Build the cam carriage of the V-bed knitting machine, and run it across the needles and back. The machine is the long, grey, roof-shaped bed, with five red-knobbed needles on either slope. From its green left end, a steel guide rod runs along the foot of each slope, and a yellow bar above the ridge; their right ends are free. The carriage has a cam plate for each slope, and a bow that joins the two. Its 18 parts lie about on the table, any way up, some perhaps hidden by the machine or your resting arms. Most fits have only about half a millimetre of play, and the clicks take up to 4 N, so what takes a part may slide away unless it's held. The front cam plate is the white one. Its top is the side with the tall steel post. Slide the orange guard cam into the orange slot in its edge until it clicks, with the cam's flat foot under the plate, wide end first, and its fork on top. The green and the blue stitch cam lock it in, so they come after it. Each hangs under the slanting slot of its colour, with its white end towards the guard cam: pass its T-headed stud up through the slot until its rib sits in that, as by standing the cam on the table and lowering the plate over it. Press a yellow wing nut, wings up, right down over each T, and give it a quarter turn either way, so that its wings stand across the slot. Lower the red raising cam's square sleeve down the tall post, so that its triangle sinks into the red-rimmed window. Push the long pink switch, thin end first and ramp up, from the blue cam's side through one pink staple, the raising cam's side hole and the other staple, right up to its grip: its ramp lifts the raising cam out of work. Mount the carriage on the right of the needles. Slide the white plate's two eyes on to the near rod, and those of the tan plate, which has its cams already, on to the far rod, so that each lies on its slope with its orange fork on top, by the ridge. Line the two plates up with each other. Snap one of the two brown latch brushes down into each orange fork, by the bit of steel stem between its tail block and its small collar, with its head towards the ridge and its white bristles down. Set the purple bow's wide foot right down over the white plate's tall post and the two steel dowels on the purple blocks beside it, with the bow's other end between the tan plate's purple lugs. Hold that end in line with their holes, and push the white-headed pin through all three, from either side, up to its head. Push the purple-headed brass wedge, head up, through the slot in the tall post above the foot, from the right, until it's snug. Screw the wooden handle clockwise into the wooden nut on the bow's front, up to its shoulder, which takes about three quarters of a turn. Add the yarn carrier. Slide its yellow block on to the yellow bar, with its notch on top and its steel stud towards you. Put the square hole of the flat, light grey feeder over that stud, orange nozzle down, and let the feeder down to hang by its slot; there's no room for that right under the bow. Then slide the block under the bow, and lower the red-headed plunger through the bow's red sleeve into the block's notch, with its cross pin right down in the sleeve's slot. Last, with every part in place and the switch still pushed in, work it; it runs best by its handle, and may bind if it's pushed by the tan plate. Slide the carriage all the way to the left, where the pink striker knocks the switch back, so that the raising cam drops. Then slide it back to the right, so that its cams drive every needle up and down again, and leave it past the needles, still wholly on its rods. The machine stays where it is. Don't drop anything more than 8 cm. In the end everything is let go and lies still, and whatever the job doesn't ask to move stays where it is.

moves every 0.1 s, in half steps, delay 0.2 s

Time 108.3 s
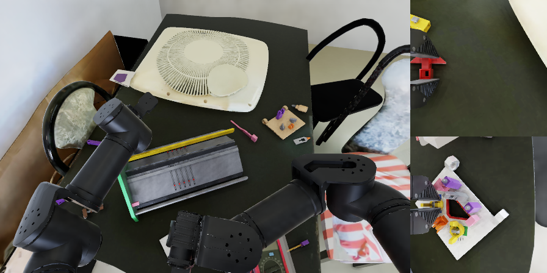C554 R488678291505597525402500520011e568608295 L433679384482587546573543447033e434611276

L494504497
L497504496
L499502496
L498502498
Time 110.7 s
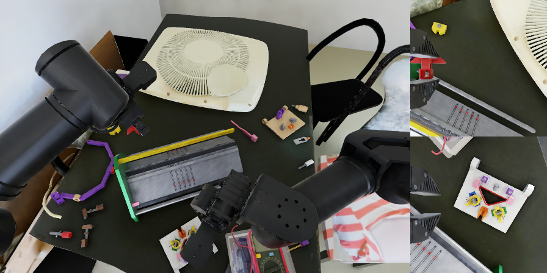C554 R497661304485597520419476553029e590597298 L449635356496593537570529435033e414576269

R527498530494520515500 L523470442496504498490
R526498532494522515500 L526476439496504498490
R526498534496522518500 L524480439496504498490
R526500532496520518500 L524484437494506497490
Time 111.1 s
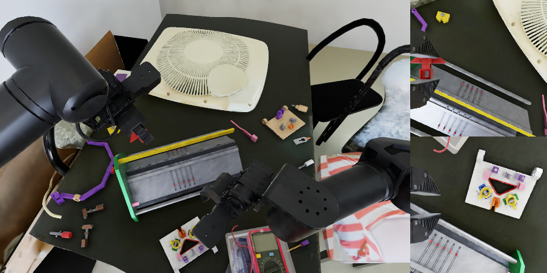C554 R502661310476595520430469565029e600602294 L455628344500594535568526431033e410566264

R528500532494520515500 L526490435494506497490
R528500534494520515500 L526494435496506498490
R528498536496522518500 L526498435494504497490e486474470
R528500536496522518500 L528502435495504495490e486468468
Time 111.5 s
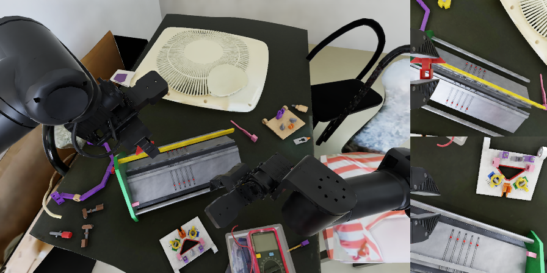C554 R507660317468592521444463575029e609606289 L462626331504595532565521427033e408562260

R528502534494520515500 L524504437496506498490
R530502536494520515500 L524508435496506498490
R531502540496522516500 L530514435495506495490
R531504538496522516500 L530520435495506495490e489484474
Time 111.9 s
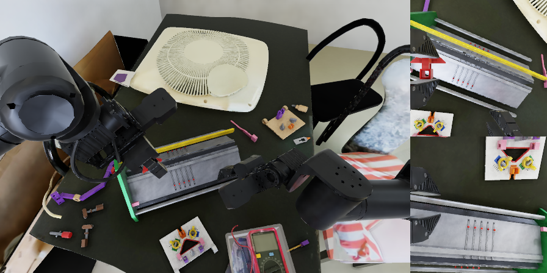C554 R513660325459588524463460583029e617611282 L469627316509596528563516424033e405557254

R530504536494520515500 L530522435495506495490e489482474
R531506538494520517500 L526526435494506497490
R531506540496522518500 L526532439495506495490
R533508538496522516500 L528534437493508495490
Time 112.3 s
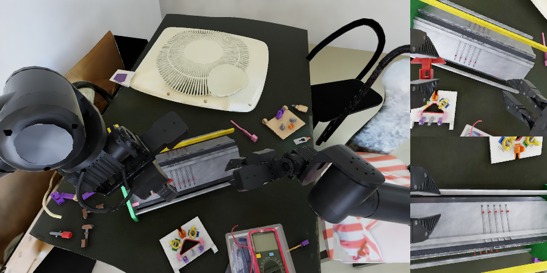C554 R517660332453584527477459588029e622614276 L475630305513596524560512421033e403556251

R531506538494520515500 L528540439493508495490
R531506538494520515500 L527546443493506495490
R531506540496522516500 L525550443493506495490
R531508538496522516500 L523556448493506495490
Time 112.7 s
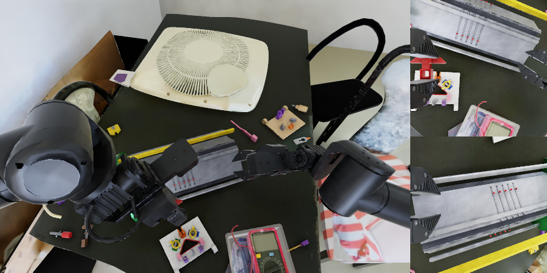C554 R523661339448579532495460591029e625618270 L481638294517596520557507418033e401559250

R532510536494520517500 L520562454495506495490
R530510536494520517500 L518564456493506495490
R532512536494522515500 L515568460494504497490
R526510534496520516500 L512570467
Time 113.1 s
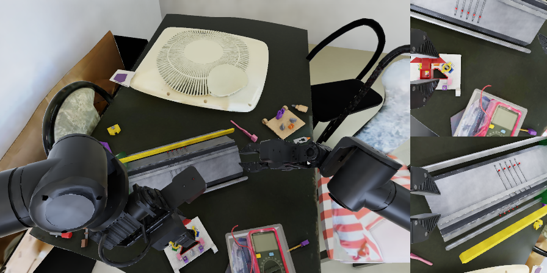C554 R529662347444574537513463592029e627621265 L486649286521596516553503415033e400565251

R526510534496520518500 L510572467
R531514540493524521500 L507544477
R535516545493530523500 L502518484
R535520545493532525500e474544468
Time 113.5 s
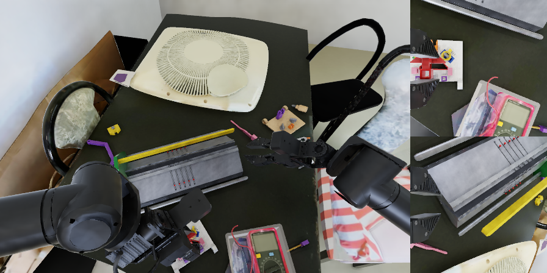C554 R534663354441567544531469590029e626626260 L488661281522596515553501415033e399571252

R533520542493530525500
R533524540491530525500
R531522540491530525500
R526524536493530525500
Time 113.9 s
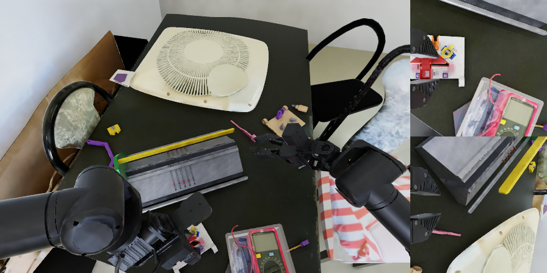C554 R541667364441559554554480581029e622633254 L488661281522596515553501415033e399572252

R524524531493530525500
R514518516494518515500
R511518511497508510500
R508520513499506506500
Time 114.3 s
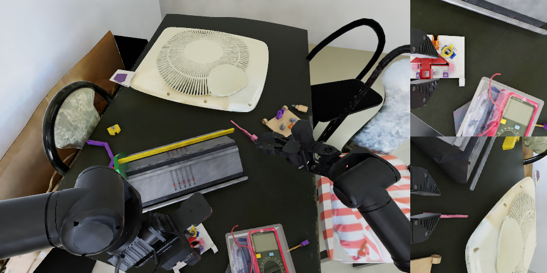C554 R546670370443553563571493570029e616639250 L488661281522596515552501415033e399572252

R511526511497506506500
R507518511498506504500
R507516509498504504500
R505512509499504504500
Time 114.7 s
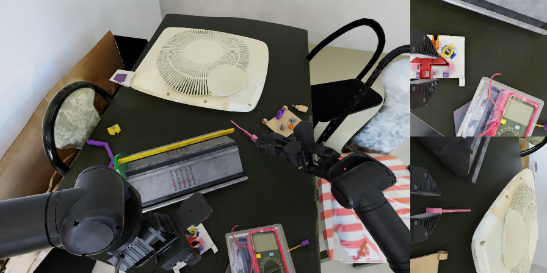C554 R548674372443551564573496568029e614641249 L488661281522596515553501415033e399572252

R505512509
R505514509499504504500
R505514507
R502508502
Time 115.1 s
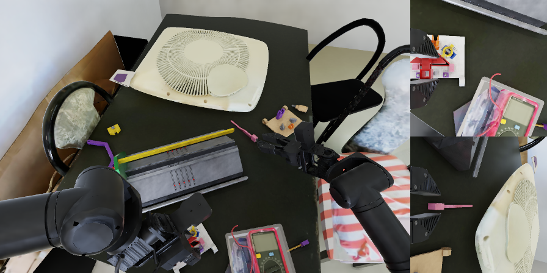C554 R549676374444550566575498566029e613642249 L488661281522596515553501415033e399572252

hold
hold
hold
L502502500498502500490
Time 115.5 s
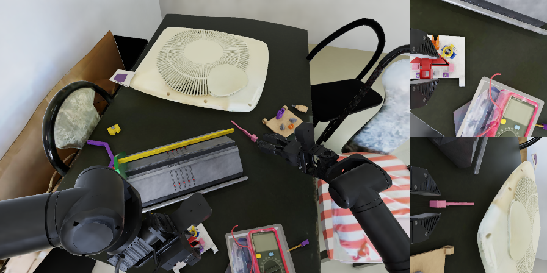C554 R549677374444550566575498566029e613642249 L488661281522596515553501415033e400572252

L504504502
L504510502
L502516500
L500524498
L500528498
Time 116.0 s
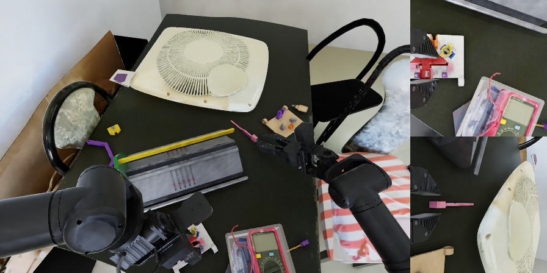C554 R549677374444550566575498566029e613642249 L488664281522596514552500415033e400573253

L500534498
L502536498
L500524498
L501520496
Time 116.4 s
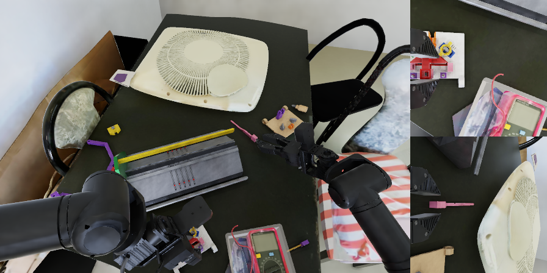C554 R549677374444550566575498566029e613642249 L488670281522597514552501415033e400576254

L500522498
L500522498
L502518498
L502516498
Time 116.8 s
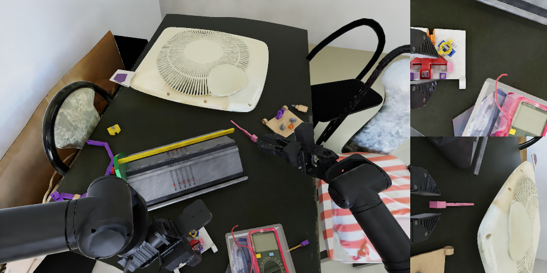C554 R549677374444550566575498566029e613642249 L488674281522596514552500415033e400578255

L500514498
L500500500500500500490
L500500500
L498498500
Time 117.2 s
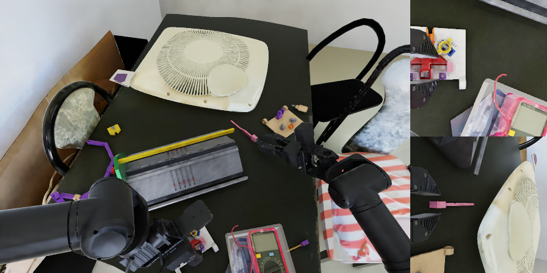C554 R549677374444550566575498566029e613642249 L489674281523596515552500415033e400579255

L500492500
L500494502
hold
hold
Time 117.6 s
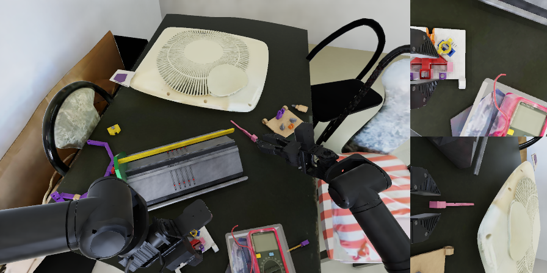C554 R549677374444550566575498566029e613642249 L489673281523596514553500415033e400578255

hold
L500496500500502502490
L500496500499502504490
L500504500
L500514500
L500512500
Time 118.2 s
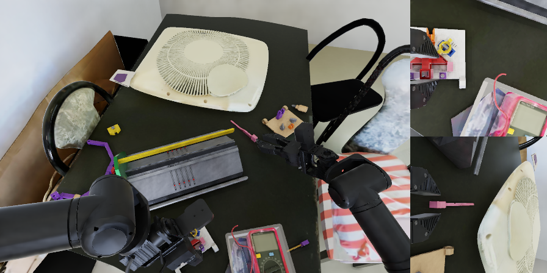C554 R549677374444550566575498566029e613642249 L489673281522597514552501414033e401578256

L500512500
L500516500
L498514498
L500500500
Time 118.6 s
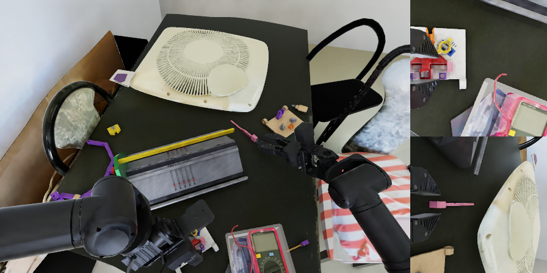C554 R549677374444550566575498566029e613642249 L489674282522596514552501414033e401578256

L500500500
L500498500
L500496498
L500496500
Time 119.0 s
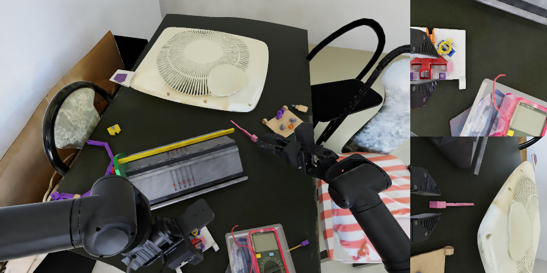C554 R549677374444550566575498566029e613642249 L489674282522597514552501415033e401578256

hold
hold
L498490500
L498480500
L500476502
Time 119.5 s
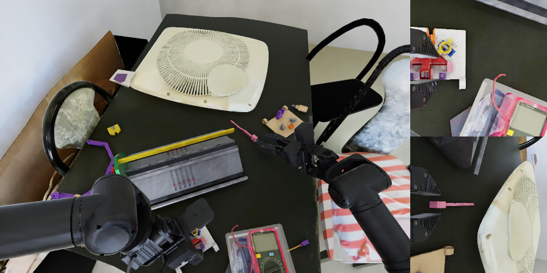C554 R549677374444550566575498566029e613642249 L489672282522597514552501414033e401577256

L500476502
L500476502
L500476502
L498476502
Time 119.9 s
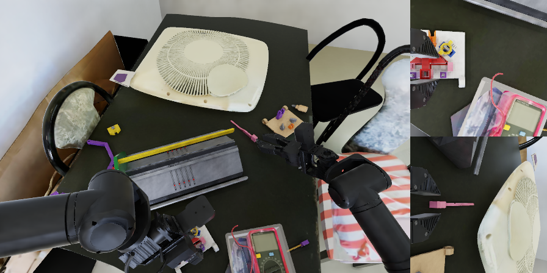C554 R549677374444550566575498566029e613642249 L489668282522597514552501414033e401575256

L498474502
L500474502
L500476502
L498486502e495502493
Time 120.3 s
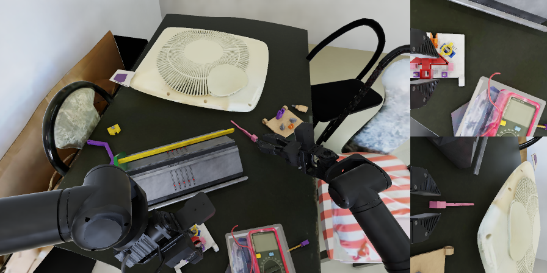C554 R549677374444550566575498566029e613642249 L489662282522597514552501414033e401572255

L498494502
hold
hold
hold
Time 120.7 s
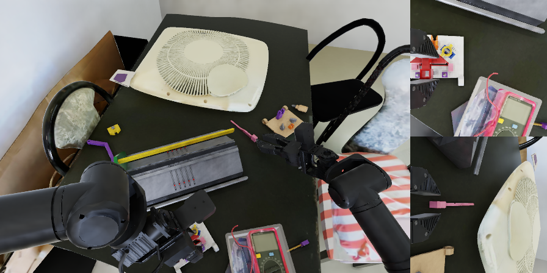C554 R549677374444550566575498566029e613642249 L489661282522597514551501414033e401572254

L500504500500500498490
L500508500499500496490
L500514498
L500516500
L502522498
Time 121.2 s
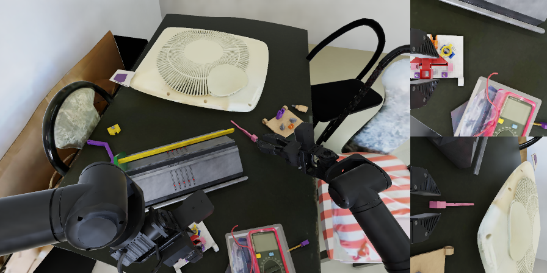C554 R549677374444550566575498566029e613642249 L489663282523596514551500414033e400574254

L502528498
L502534498
L502536498
L502524498
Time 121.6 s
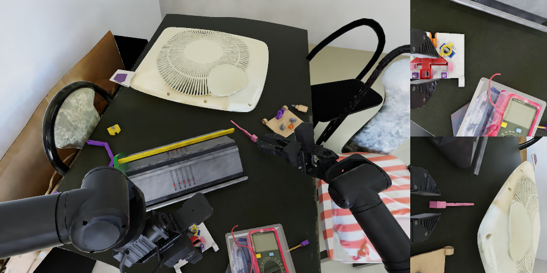C554 R549677374444550566575498566029e613642249 L489668282523596514551500414033e400577254

L502522496
L502522498
L502522496
L502518498
